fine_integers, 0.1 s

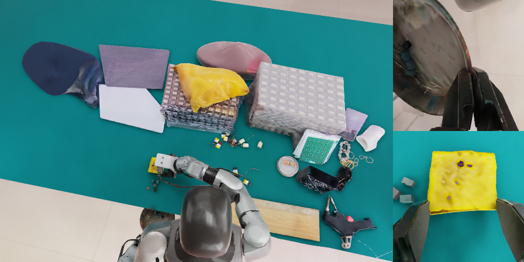R 250 185 36, 6 65 -75, 100 -9 0, 58. L -22 212 -60, 34 -13 -93, -88 30 -37, 2. Camera 32 39 1017, 37 2 -93, 9 -100 1
25041,18498,3606,-19001,-17311,-7145,5797,-2212,21229,-5967,-16805,23626,-4572,182

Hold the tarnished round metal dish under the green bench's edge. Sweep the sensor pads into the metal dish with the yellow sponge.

24911,18515,3421,-18954,-17386,-7119,4724,-2191,21256,-5965,-16809,23625,-4574,0
